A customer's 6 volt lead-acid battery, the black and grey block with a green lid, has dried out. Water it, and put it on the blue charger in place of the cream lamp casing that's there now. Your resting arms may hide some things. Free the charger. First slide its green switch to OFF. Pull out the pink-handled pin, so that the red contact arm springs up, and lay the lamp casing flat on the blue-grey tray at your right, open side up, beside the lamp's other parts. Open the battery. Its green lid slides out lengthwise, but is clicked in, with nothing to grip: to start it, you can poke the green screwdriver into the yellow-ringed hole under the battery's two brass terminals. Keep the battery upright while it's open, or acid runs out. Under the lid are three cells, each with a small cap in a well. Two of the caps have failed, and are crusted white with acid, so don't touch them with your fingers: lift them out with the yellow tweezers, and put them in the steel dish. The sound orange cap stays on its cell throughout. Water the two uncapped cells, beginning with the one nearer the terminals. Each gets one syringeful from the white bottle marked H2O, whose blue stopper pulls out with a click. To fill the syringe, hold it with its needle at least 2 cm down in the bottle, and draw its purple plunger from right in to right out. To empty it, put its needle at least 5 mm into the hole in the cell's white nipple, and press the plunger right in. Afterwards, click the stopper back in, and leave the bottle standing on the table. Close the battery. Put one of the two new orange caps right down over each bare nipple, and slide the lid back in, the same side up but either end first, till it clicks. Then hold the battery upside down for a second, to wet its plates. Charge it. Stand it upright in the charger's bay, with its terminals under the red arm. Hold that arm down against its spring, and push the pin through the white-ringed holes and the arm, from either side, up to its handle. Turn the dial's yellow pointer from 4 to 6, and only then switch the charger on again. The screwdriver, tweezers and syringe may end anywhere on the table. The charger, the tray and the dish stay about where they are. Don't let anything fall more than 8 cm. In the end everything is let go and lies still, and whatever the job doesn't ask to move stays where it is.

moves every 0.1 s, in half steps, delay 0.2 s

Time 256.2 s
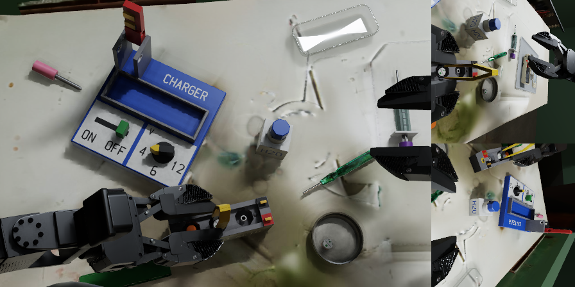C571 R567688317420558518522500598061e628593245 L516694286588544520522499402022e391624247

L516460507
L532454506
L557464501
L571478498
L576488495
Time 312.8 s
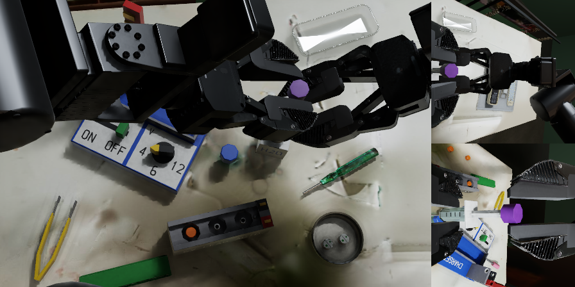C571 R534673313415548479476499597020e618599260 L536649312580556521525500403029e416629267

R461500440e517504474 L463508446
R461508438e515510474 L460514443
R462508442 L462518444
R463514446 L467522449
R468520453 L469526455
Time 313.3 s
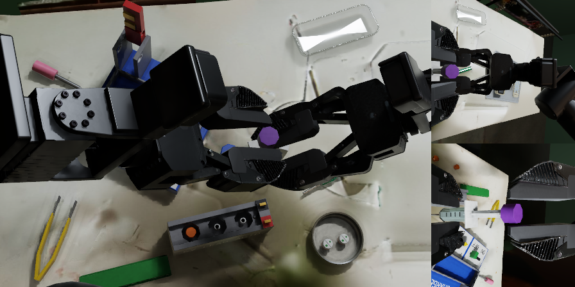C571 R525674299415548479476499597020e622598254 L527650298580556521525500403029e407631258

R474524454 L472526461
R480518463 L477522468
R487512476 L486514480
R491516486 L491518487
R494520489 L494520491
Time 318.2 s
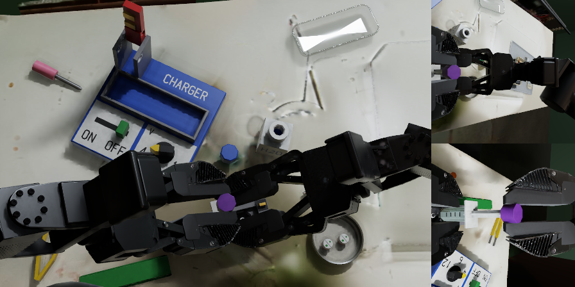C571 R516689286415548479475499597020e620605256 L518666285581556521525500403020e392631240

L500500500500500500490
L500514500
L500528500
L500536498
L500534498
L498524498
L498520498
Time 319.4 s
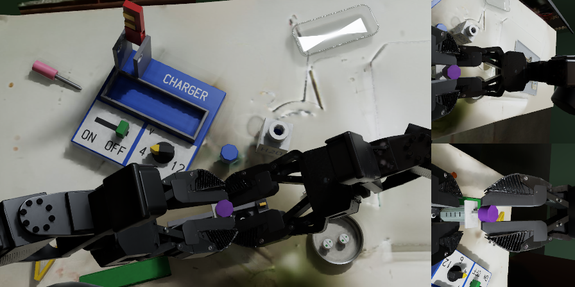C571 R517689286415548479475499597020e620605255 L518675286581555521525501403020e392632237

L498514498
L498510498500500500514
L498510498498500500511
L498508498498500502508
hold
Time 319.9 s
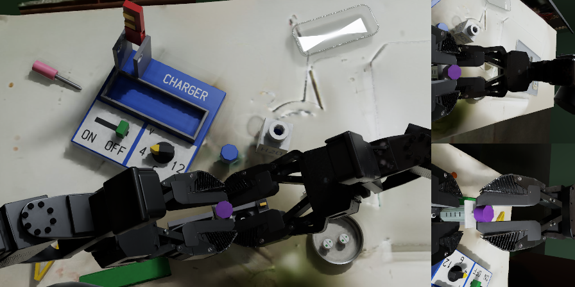C571 R517689286415548479476499597020e620605255 L518677285581555521525501403024e392632236

L502496500
L504496499
L504496499
L504496499
L502496502
L502496502
L502496500
L502496500
L502496500
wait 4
R500486502 L483482497
R500472502 L466466493
R498462502 L452458493
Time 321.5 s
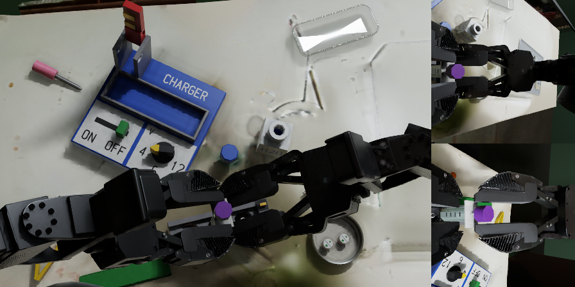C571 R517689286415548479475499597020e620604255 L517677285581556520524500403029e391631236

R498462500 L451458491500502502500
R507462505505494497490 L470478512501510506500
R514464509513488491490 L491498535502514508500
R532470526522484485490 L506516552502514510500
R548478533527480482490 L514526548500514510500
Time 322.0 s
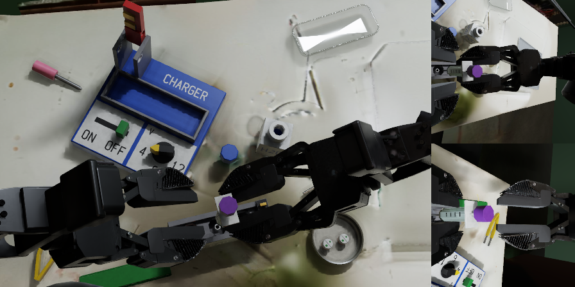C571 R518682286417550477473498596020e622600253 L509670284580557516520500402029e386624236

R557490541529480480490 L519528545500516510513
R557498541527480480490 L519530543502516510513
R557504541527480480490 L520532541502514510510
R557506541527480480490e503496495 L520532539500514510500
R557508541527480482490e503500495 L520532539500516510500
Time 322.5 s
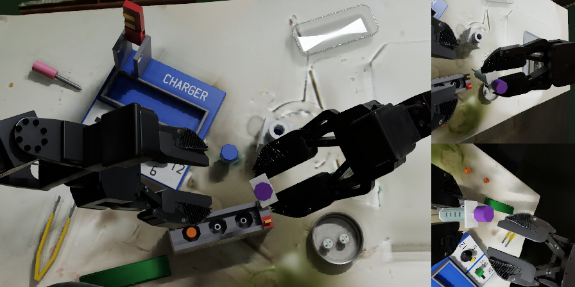C571 R531679294431569477454483587020e624594253 L513676295577564506506502400039e395627249

R557510540527480482490 L520534539502516510500
R559514537527480480490 L520536537502516510500
R557512540527480480490 L519538535500516512500
R557514540527480480490 L517540535500516512500
R557516538527480480490 L519540533500516510500
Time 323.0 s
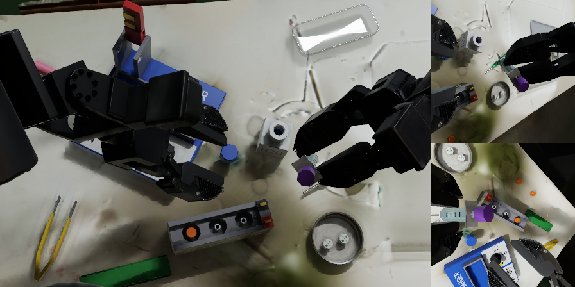C571 R546683304450585484434474571020e624593253 L518684303571570495491502400041e405628260

R554518536527478482490 L517544531500516510500
R554518536527478482490 L516544529500516510500
R554520536527480480490 L511546522502514510500
R554522536527480480490 L506548517502514510500
R553524532525480481490 L500532508500508508500
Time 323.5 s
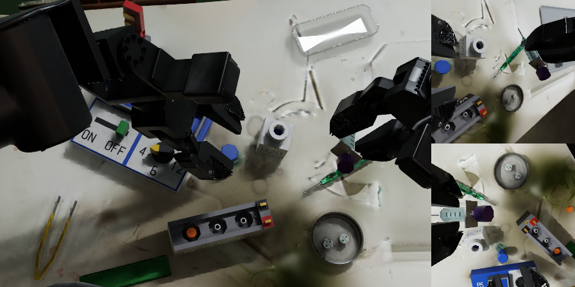C571 R560688313468595499417473549020e624591253 L523694311564576485477501403041e417627269

R553526530525480481490 L499514504
R553528530525480481490e505512487 L498502502e503508495
R550530527525478481490e505514487 L496504501
R546534525525480481490
R544536526525480481490
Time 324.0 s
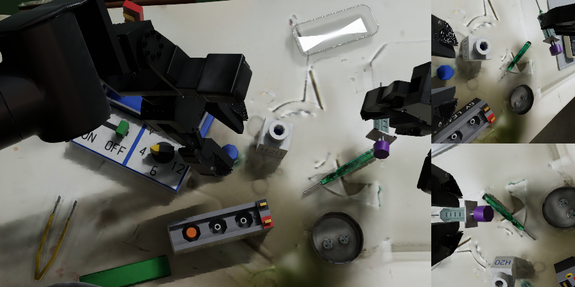C571 R575695323485597518405480526020e625592251 L524699312560578483472500404041e423627272

R541540520521480483490
R535540511517484484490
R528532507514488487490
R516532501511490492490
R512530500509492492490
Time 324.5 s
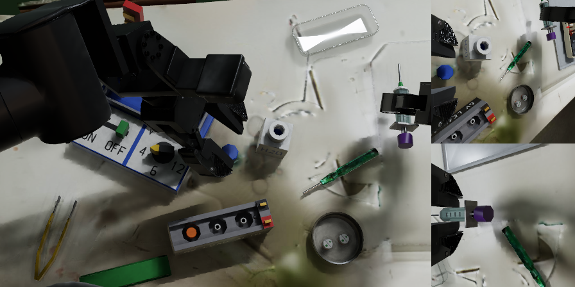C571 R585703331496593537400493506020e626594249 L524699312560578483472500404041e423628271

R509528496507492493490
R504522497505494495490
R501520496
R499518494
R501518494500498500490
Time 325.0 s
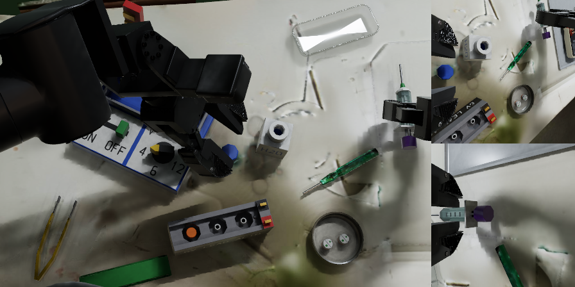C571 R588708332499590544400499500020e626597249 L524699312559578483472500404041e423628271

R503518495
R503520493
R501512496500500500514
R501508496500500500512
R501504496500500500509
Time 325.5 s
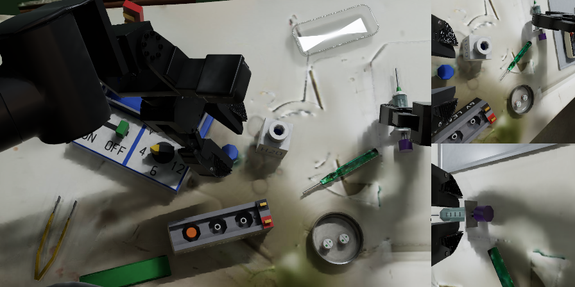C571 R588711332499589545400499499020e625598250 L523699312559578483472500404041e423628271

R501504494
R501504494
R501504494
R501504494
R501504496
hold
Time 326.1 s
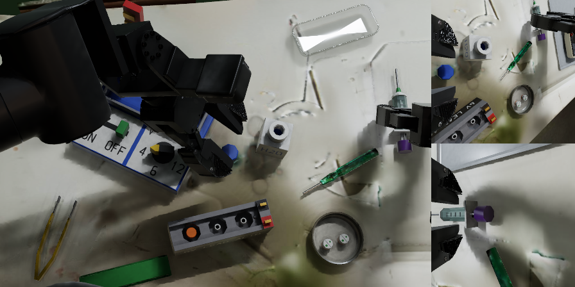C571 R588712332499589545400499499029e625598250 L523699312559578483472500404041e423628271

hold
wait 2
L498514500
L498524500
L498522500
L504518497
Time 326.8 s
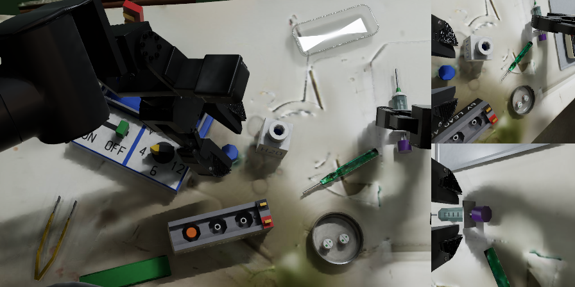C571 R588712332498589545400499499029e625598249 L523700313560578483472500404041e423628271

L504518497
L503518495
L504512497
L504510499
L504512497
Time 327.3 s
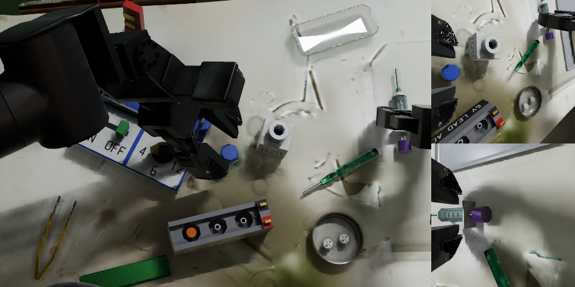C571 R588712332499589545400499499029e625598249 L523705313559579483472500404041e424629270

L504516497
L504514497
L504508497500498500469
L504504497500498500469
L505500497500500498475
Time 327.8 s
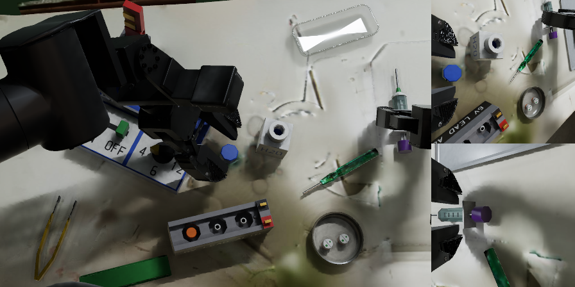C571 R588712332499589545400499499029e625598249 L523708313559579483473500404038e425630270

L504498497500500498487
L504500497500500500487
L502498500500500500487
hold
hold
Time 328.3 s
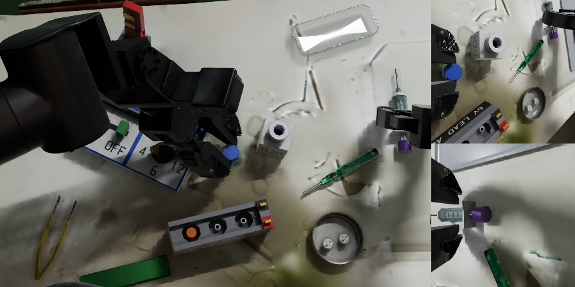C571 R588712332499589545400499499029e625598249 L523708313560578483473500404023e425630270

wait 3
R500476500498502500500 L506476499
R500454500 L508454500
R495450503493508507500 L522436510502498498490
R490460500486516513500 L534434518
R496468501488516511500 L538442517
R498470500489514508500 L546450515500498500490
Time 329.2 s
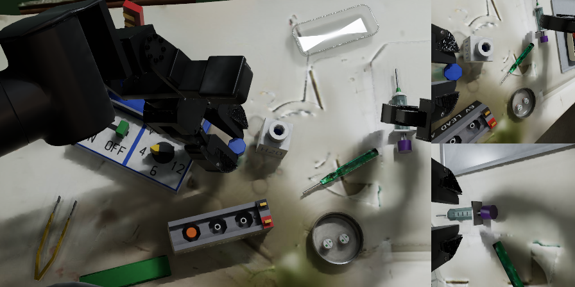C571 R588706330497592540400496504029e626596248 L525700313560579484474499403023e425628271

R494474493487514509500 L544460518
R495476495489514508500 L544466516
R498480498491510508500 L530474516502498498490
R496480493490512510500 L523492514
R494478493488514511500 L520506510500498500490
